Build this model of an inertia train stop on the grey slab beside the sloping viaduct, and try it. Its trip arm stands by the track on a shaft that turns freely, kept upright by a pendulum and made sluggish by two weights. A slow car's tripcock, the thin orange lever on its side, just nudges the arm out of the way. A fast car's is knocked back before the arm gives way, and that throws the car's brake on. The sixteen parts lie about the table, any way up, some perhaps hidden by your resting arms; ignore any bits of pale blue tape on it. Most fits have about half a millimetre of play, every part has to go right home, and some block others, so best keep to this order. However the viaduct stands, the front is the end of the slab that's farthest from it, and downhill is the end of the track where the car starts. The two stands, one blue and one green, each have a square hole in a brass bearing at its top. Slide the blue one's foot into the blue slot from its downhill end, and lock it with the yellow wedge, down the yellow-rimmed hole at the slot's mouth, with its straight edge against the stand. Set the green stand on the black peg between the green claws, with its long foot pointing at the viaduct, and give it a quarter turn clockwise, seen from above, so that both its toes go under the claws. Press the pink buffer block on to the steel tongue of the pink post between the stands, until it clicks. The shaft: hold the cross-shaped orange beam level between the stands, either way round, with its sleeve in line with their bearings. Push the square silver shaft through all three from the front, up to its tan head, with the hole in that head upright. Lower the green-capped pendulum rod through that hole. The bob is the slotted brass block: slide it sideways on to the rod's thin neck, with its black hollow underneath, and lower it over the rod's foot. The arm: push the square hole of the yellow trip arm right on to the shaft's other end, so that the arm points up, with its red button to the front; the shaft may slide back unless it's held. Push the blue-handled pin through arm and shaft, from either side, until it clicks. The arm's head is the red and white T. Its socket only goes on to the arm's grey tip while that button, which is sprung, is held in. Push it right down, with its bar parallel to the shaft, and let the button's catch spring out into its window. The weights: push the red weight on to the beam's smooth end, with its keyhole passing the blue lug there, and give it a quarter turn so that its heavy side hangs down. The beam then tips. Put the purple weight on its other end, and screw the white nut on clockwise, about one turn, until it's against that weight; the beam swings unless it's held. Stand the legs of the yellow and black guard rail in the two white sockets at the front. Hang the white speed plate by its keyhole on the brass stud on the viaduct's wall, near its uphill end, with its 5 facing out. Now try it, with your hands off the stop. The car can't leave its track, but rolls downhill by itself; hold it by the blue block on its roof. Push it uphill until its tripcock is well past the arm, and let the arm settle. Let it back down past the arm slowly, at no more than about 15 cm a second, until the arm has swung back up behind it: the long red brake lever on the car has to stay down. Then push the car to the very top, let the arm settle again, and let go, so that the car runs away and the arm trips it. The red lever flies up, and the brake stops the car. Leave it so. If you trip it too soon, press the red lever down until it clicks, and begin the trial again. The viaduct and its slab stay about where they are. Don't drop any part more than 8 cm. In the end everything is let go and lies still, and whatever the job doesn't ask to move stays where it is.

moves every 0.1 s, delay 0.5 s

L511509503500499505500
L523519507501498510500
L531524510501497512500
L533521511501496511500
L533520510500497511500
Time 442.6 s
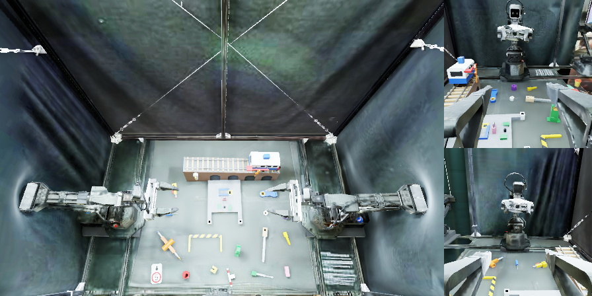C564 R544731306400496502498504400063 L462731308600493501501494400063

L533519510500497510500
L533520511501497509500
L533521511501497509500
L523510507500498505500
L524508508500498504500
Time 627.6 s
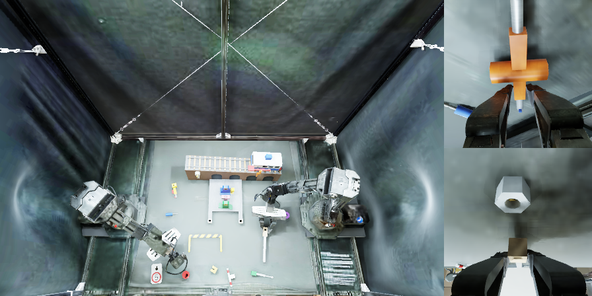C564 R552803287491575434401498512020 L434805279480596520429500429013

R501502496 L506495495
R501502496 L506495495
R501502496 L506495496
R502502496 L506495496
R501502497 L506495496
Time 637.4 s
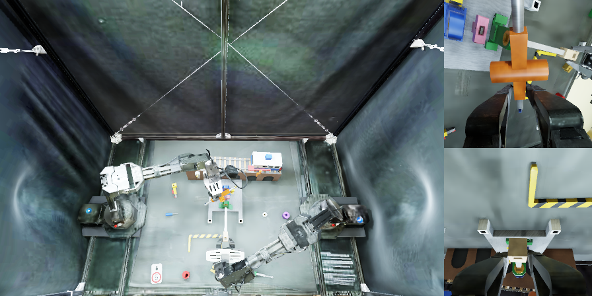C564 R505787280503572569600499498020 L494773318517590460532457416013

R500498501 L505496502
L503497500
L502497499
L502497499
L502497499
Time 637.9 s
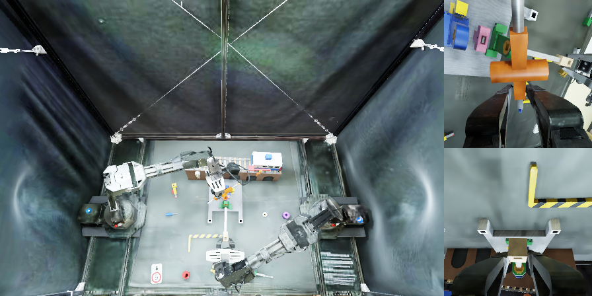C564 R505787280502572569600499498020 L497772320520589459534454418013

L502497499
L502497499
L502497499
L502497499
L502497499
L502497499
L502497499
L502497499
L502497499
L502498500
L501498500
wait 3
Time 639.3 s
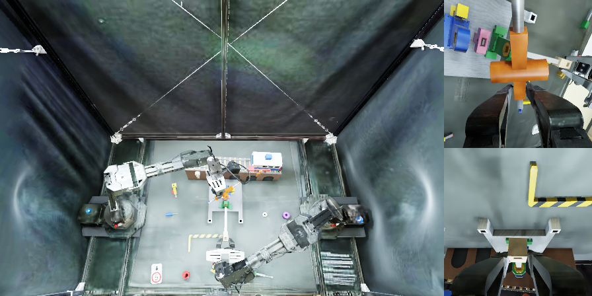C564 R505787280502572569600499498020 L498771321520588458534453418013

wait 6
L499497499499492501490
L498495499498485503490
L495494500497480504490
L493495499496480505490
L493496500496479504490
L493496500496479504490
L493495500495479504490
L492496499495480504490
L492497499495480504490
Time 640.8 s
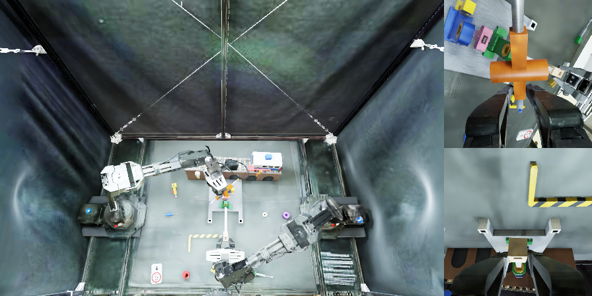C564 R505787280502572569600499498020 L498770321525588460550452428013

L492498500494479504490
L492498500494479504490
L491499501494480504490
L491500501494480504490
L491500501493480504490
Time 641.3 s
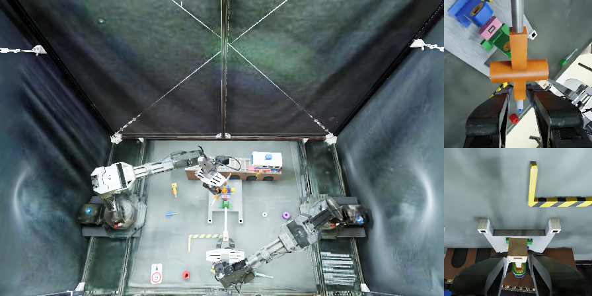C564 R505787280502572569600499498020 L496767321533587463574452453013

L491500501493479504490
L491500501493479504490
L491501501493480504490
L491502501492481504490
L491503502492480504490
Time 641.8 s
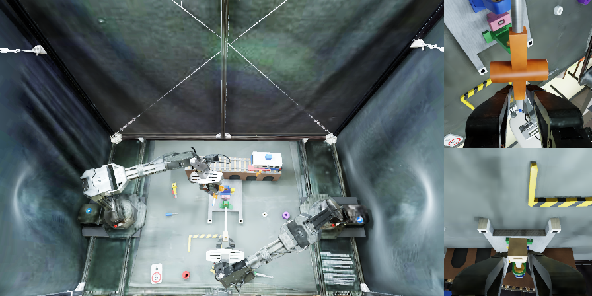C564 R505787280502572569600499498020 L494765321540585466587453484013

L491503502492480503490
L492504501495488503490
L494505500498495502490
L495507499
L496507499
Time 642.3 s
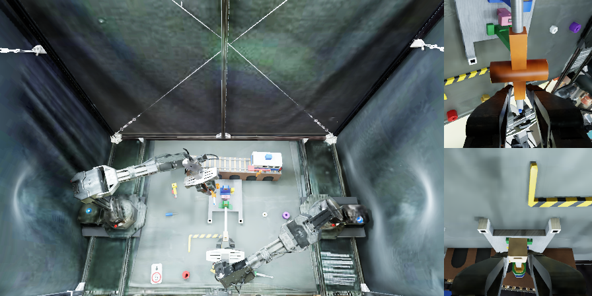C564 R505787280502572569600499498020 L492763321547583471588457519013

L496506499
L496506499
L496506499
L496506499
L496506499
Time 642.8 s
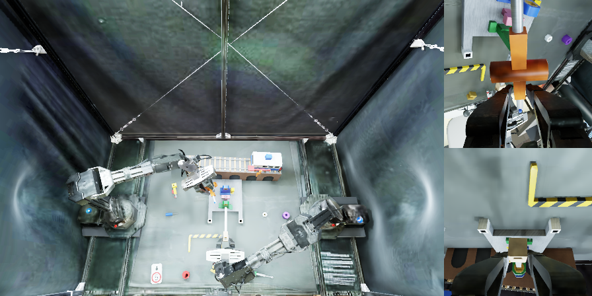C564 R505787280502572569600499498020 L491763322550582473585459534013

L496506499
L496506499
L496506499
L496506499
L497505500
L498503500
L499502500
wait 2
L504503501498494504490
L508505501495488508490
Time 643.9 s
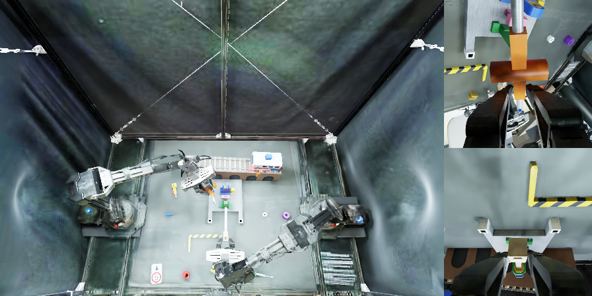C564 R505787280502572569600499498020 L490764321549583473585460534013

L512506501494486510490
L515505499495486510490
L516505499496486511490
L517504498496485510490
L516503498496485509490
L516504498497485509490
L516503499497484509490
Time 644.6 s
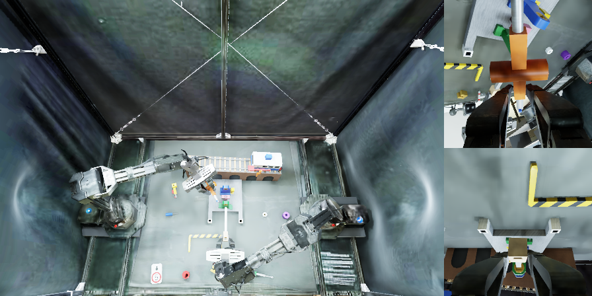C564 R505787280502572569600499498020 L492765323546585475581471551013

L516504498498484509490
L516504498498484508490
L516504499499484507490
L516505499499483507490
L516505499499483507490
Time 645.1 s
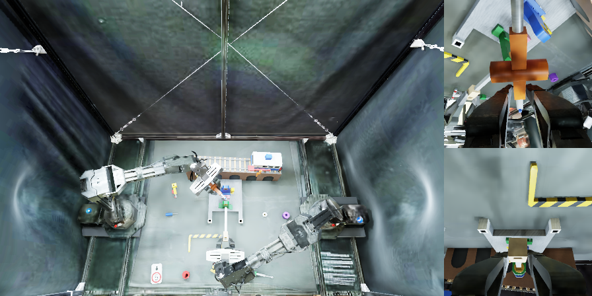C564 R505787280502572569600499498020 L497767324539590480569486571013

L516505499499483506490
L515505499500482505490
L515507499500482505490
L515508498501482504490
L511505498501489503490
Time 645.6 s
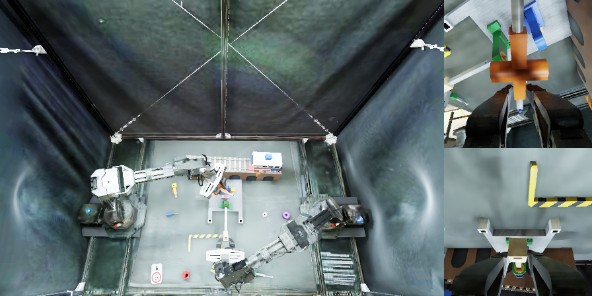C564 R505787280502572569600499498020 L503769325532594487543498590013

L508506497501494501490
L507507497500496501490
L506508497500495501490
L506508497501496501490
L506507496501496500490
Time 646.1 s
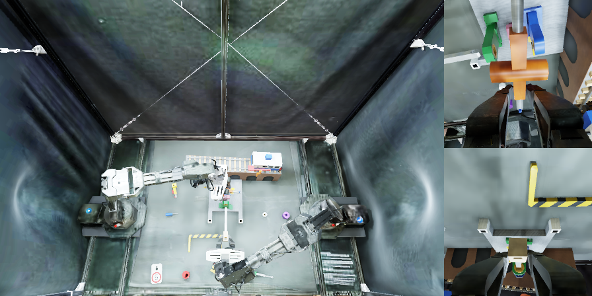C564 R505787280502572569600499498020 L509772326528596495514501599013

L506507496501496500490
L505506496500497501490
L504505496
L503502496
L503499496
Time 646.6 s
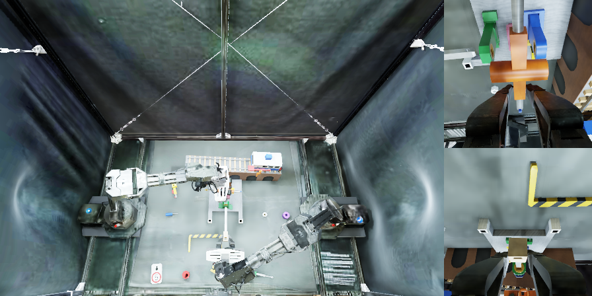C564 R505787280502572569600499498020 L510775326526596498504501600013

L503498496
L503498496
L503498496
L503499496
L503499496
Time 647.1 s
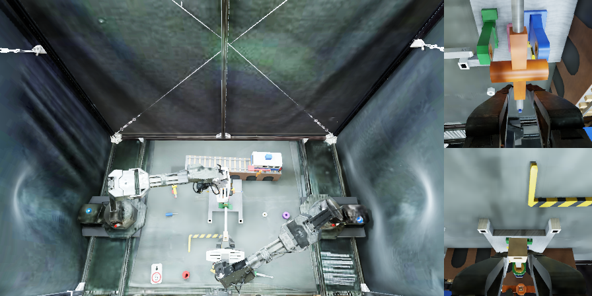C564 R505787280502572569600499498020 L511778327526597499500501600013

L502499496
L501499497
L502499497
L501499497
L501499497
L502499497
L502499498
L501499497
L501499497
L502499497
L502499497
L501499497
L501499497
L502502496
L502505496
L502506496
L501509496
L499511495
L498511496
L498509497
L498507497
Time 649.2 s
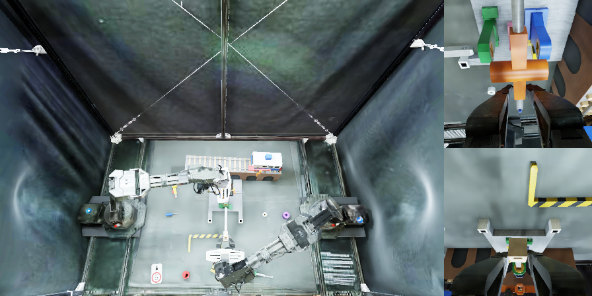C564 R505787280502572569600499498020 L512778326526596499500501600013

L498505497
L498505496
L498505496
L498505496
L498505497
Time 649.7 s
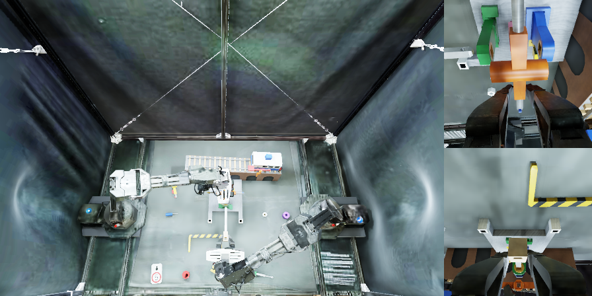C564 R505787280502572569600499498020 L513780326527596499500501600013

L498505497
L498504497
L499502498
L499502498
L499502498
L499502498
L499502498
L499502498
L499502499
L499502499
L499502499
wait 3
L500503500
L500506500
L500509500
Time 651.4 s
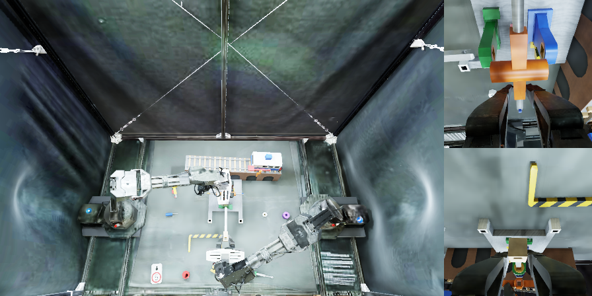C564 R505787280502572569600499498020 L513781325526597499501501600013

L500509500
L500509500
L500509500
L500508500
L500507501
L500508500
L501508501
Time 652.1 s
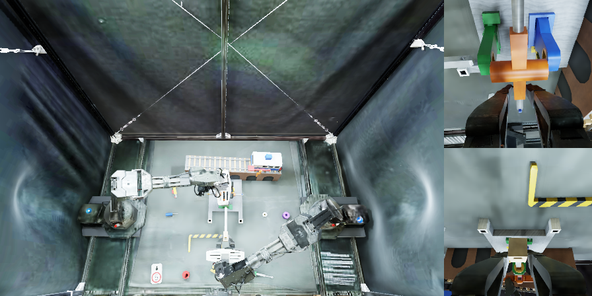C564 R505787280502572569600499498020 L512784325525597499501501600013

L501506501
L500504501
hold
hold
hold
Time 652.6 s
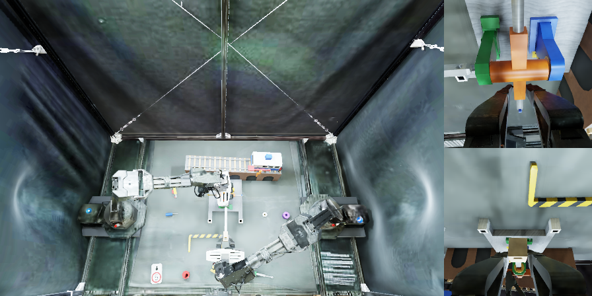C564 R505787280502572569600499498020 L512787325525597499500501600013

R499500503502500500490
R498499506502499499490
R498499507503499499490
R499500506
R500501504
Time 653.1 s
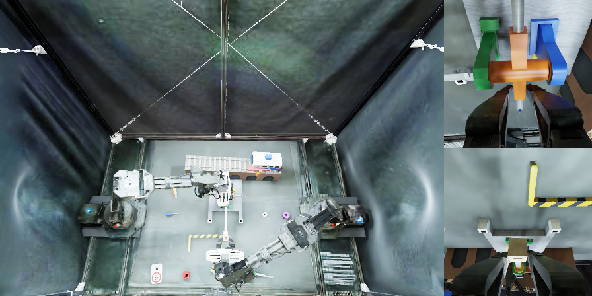C564 R505787280502572569600499498020 L512789325525597499500501600013

R501502503
R501502502
R501502501
R501502502
R501502501
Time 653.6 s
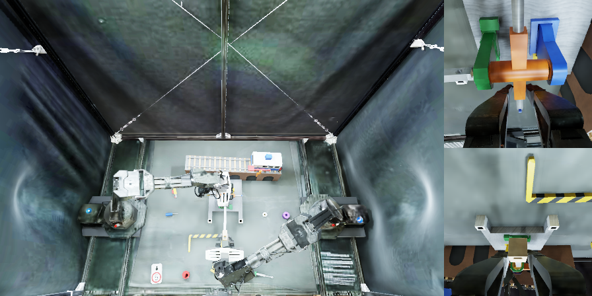C564 R504786281501571570600499499020 L512789325526597499501501600013

R501502501
R501502501
R501502501
R501502502
R501502502
R501503501
R501502501
R501502504
R501502506
R501501508
R501500509
R500498508
R500498508
R500499506
R500499504
hold
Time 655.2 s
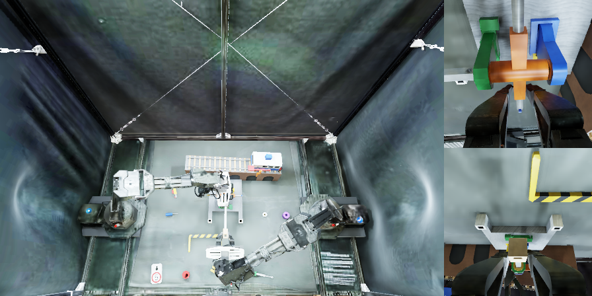C564 R505787283503570571600498498020 L512789325526597499501501600013

hold
hold
hold
hold
R499499503
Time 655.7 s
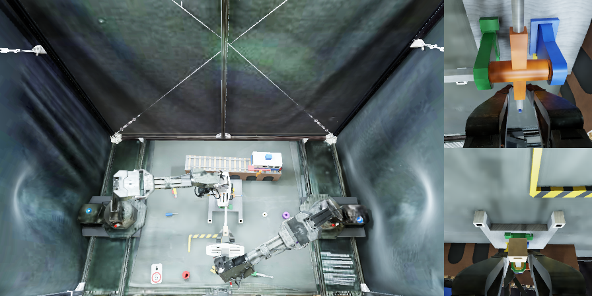C564 R505787286503570571600498498020 L512789325526597499501501600013

R500499505
R500499507
R499499507
R499499508
R500500509
R499499511
R499500513
R499500512
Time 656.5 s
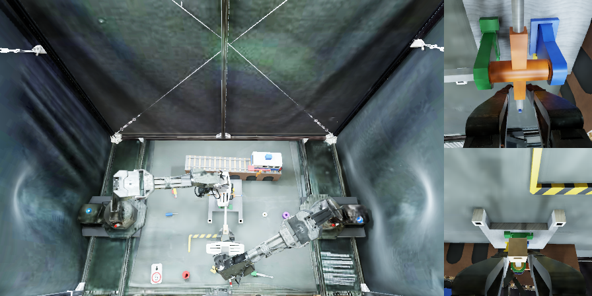C564 R505787287502571571600498499020 L512789325526597499501501600013

R498500512
R498500511
R498500511
R498500511
R498500511
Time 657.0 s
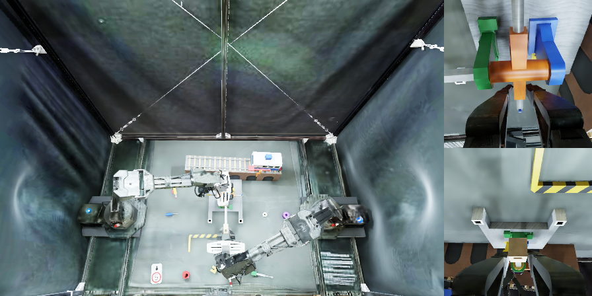C564 R506787288501571570600498500020 L512789326526597499501501600013

R498500511
R498500511
R498500511
R498500511
R498500511
R498500511
R498500511
R498500511
R498500510 L500500499500500500509
R498500511
R498500511
R498500510
R498500508
hold
R501501494 L499500502
R501501495 L499500502
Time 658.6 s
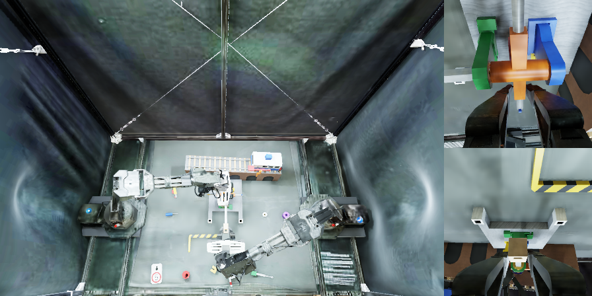C564 R505787289501571570600498500020 L512789326526597499501501600014

R500501495
R501501495
R500501495
R500501495
R500501495
R500500495
R500501495
R500501495
R500501496
R500501496
R500500496
R500500496
R500500497
R500501497
R500501497
R500501498
R500501498
R500501498
R500501498
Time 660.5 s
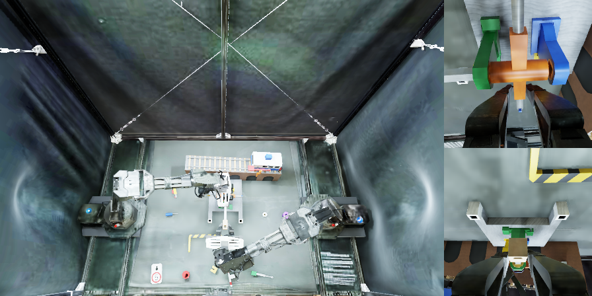C564 R505786292503570571600498498020 L512789325526597499501501600014

R500501498
R501501498
R500501498
R500501498 L500500501500499500515
R500501498 L500499501500499500515
R500501498 L501499500499499500509
hold
L502498499
L502498500
L503498500
L502498499
L502498499
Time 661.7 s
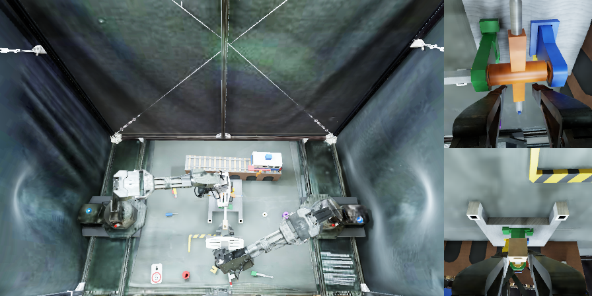C564 R505786292502570571600498498020 L512789325525597499501501600028

L502499499
L503499499
L503498499
L502498499
L502498500
L502499500
L502498500
L502498500
L502498500
L502498499
L500490500
L498483500
L496474500
L497469500
L499477501
L501486501
L502492501
L502493501
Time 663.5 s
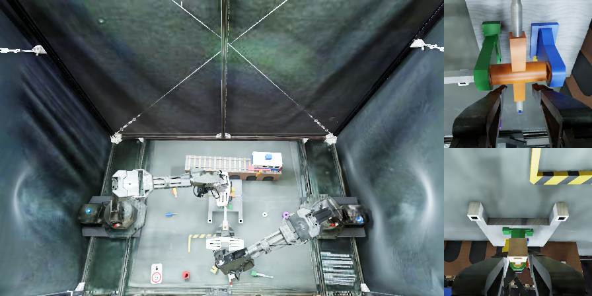C564 R505786291502570571600498499020 L511787325524597498500502600028

L503493501
L503494501
L503494500
L503493500
L503494501
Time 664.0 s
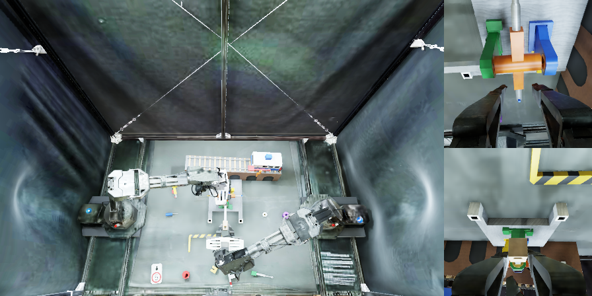C564 R505786291502570571600498499020 L509782325524597498500502600028

L502494500
L502495500
L502495500
L502495500
L502496501
L501496500
L501496499
L501496499
L501497500
L501497500
L501498500
L501498500
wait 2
L501498500
hold
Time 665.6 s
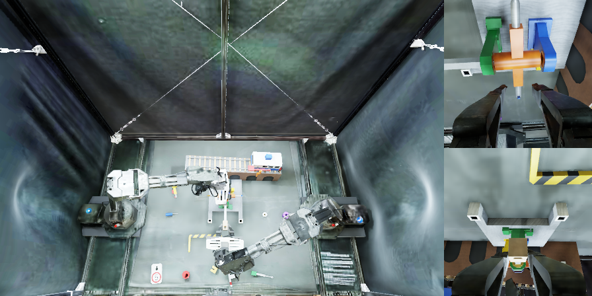C564 R505786291502570571600498499020 L510781325525597498500502600028

L501498500
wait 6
R501500500500501499514
R500499499499500500514
R501499500500500500510
R501498501
R501497501
R502497501
R501498492
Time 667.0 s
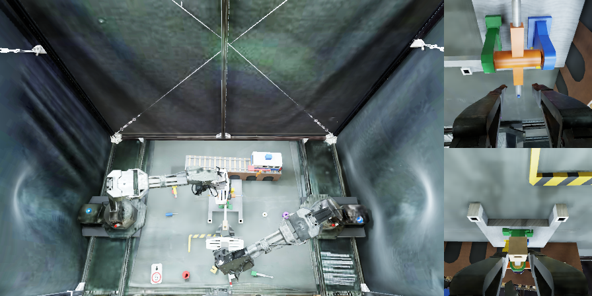C564 R505787291502571571600498498027 L510780325525597498500501600028

R500498485
R501499480
R501498485
R501498487
R501498489
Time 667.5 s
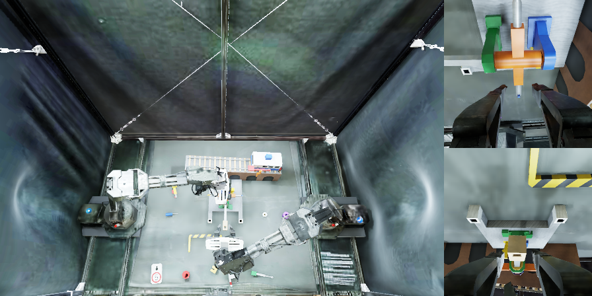C564 R504787291502571570600498499032 L510780325525597498500501600028

R502498489
R502498489
R501498489
R501498490
R502498490
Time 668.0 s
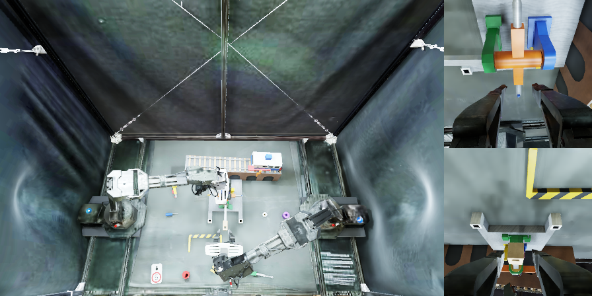C564 R504788285502571570600498499032 L510780325525597498500501600028

R502498493
R502497496
R502497498
R501496498
R501497498
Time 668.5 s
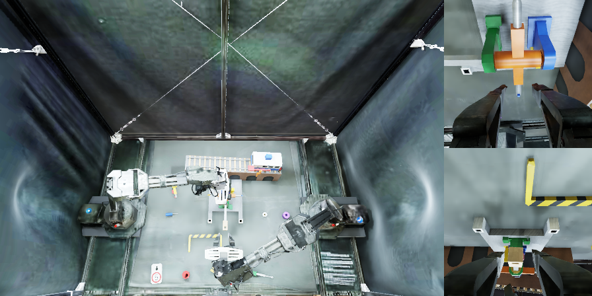C564 R504788282502571570600498499032 L510780325525597499500501600028

R502497499
R502497499
R502497498
R502497498
R502497499
R502497499
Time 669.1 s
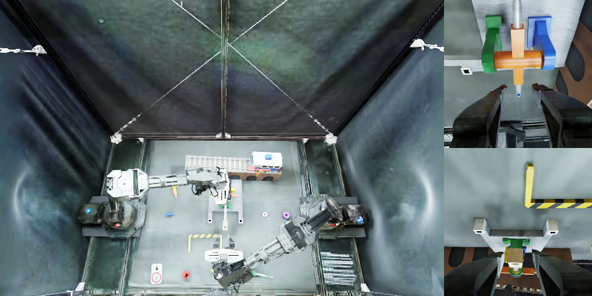C564 R504788280502571570600498499032 L510780325525597498500501600028

R502497498
R502497498
R502497499
R502497499
R502497499
R502497498
R502497499
R502497499
R502497499
R502497498
R502497499
R502497499
R502497499501501500468
R502497499500501500468
R502497499500501500482
R502497499
R502497499
R502496499
R501496499
R502496500
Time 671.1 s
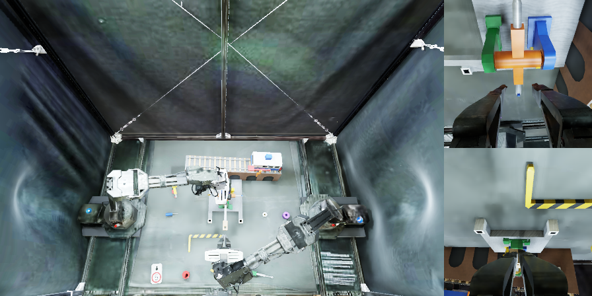C564 R504788280503571570600498499000 L510780325525597498500501600028

R501497499
R502496499
R502496500
R502496500
R502496499
R502496499
R501497499
R502496499
R502496499
R501497499
R502496500
R502496499
R502496499
R501498503
R501500508
R502500512
R503499515
R502495512
R502491510
R502488509
R502487509
R502486509
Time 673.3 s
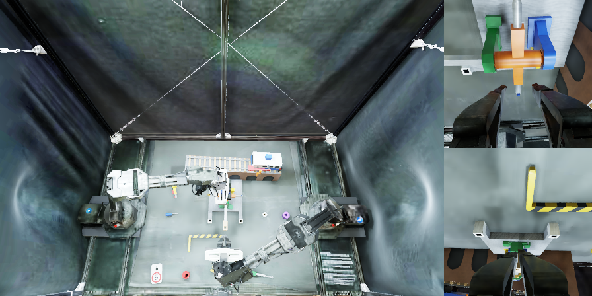C564 R504790281503571570600497499000 L510780325525597498500501600028

R503486511
R503487510
R502488509
R501489509
R501489508
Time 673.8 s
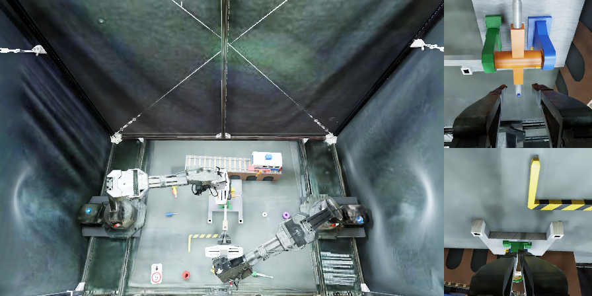C564 R504791284503571570600496499000 L510780325525597498500501600028

R501489508
R500492507
R501495503
R502497500
R502497499
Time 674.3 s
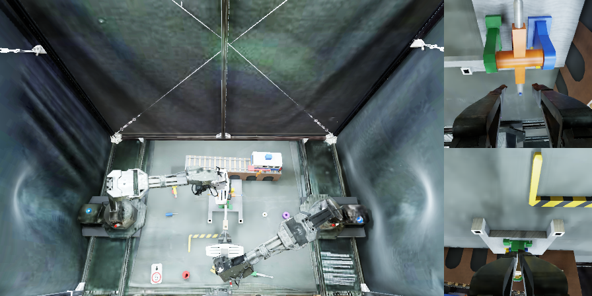C564 R505790285502571570600497499000 L510780325525597498500501600028

R501496499
R501496499
R501496499
R501497498
R501497499
R501497498
R501497498
R501497498
R501498498
R501498498
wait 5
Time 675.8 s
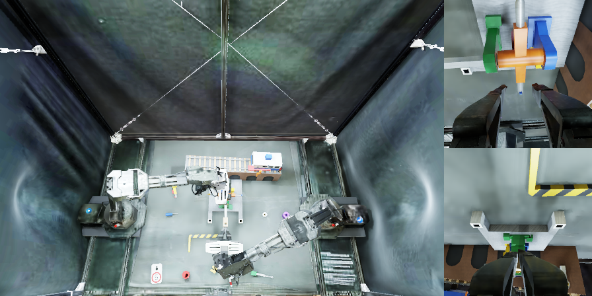C564 R505788288503571570600498498000 L510780325525597498500501600028

R500501503
R499502507
R499502509
R498502510
R498502511
R498502513
R497503516
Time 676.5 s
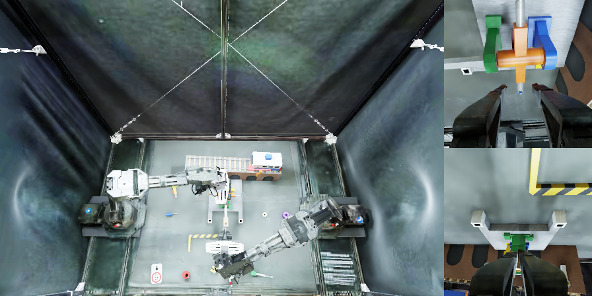C564 R505788288503571570600498498000 L510780325525597498500501600028

R497503517
R498503516
R498502514
R499502512
R499501506
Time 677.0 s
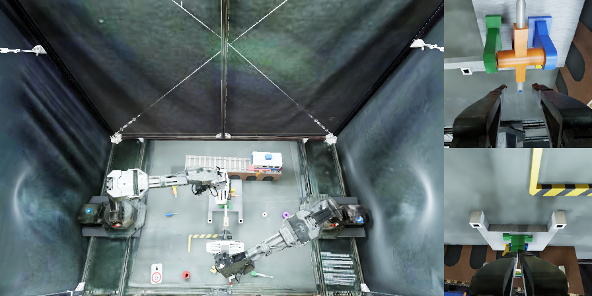C564 R505788288501571570600498500000 L510780325525597498500501600028

R499501503
R499501502
R499501502
R499501502
R499501502
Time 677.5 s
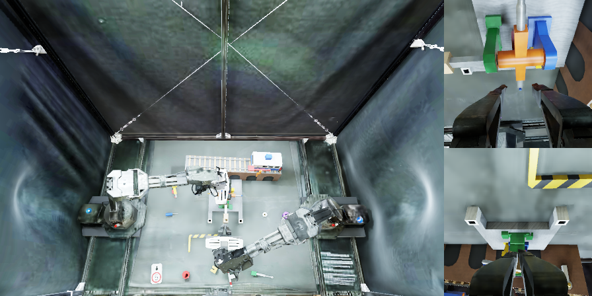C564 R504789292503571570600498498000 L510780325525597498500501600028

R499501502
R499501502
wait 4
R500502503
R499501506
R500502507
R501501508
R501501508
R501500507
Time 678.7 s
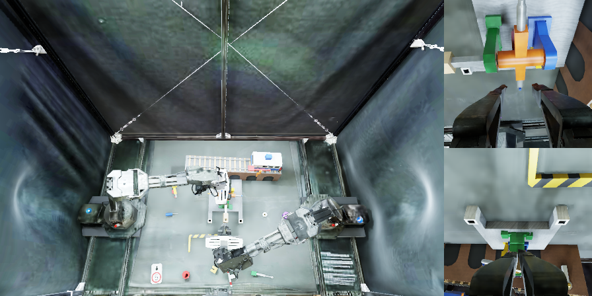C564 R504789293503571570600498498000 L510780325525597498500501600028

R501498505
R501498502
R501498502
R502498501
R501499501
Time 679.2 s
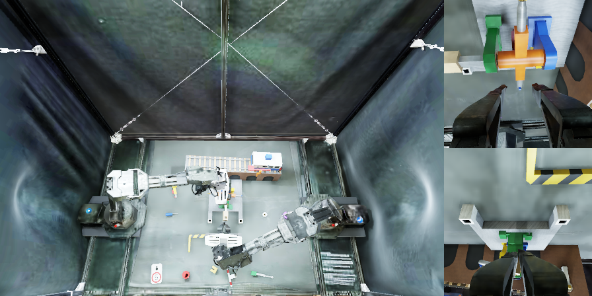C564 R504790295503571570600498498000 L510780325525597498500501600028

hold
hold
hold
hold
hold
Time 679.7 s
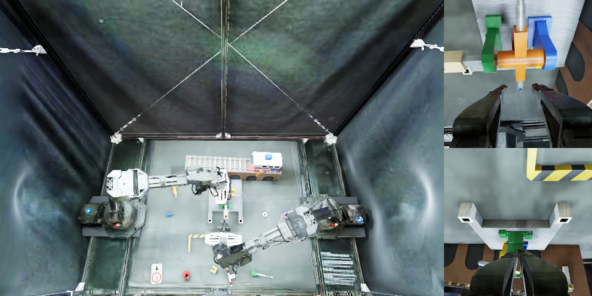C564 R504789296503571570600498498000 L510780325525597498500501600028

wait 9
R500500503
R500500508
R500500511
R500500512
R500501508
R500501507
R499501507
R500501507
R500501508
R500501508
R500501507
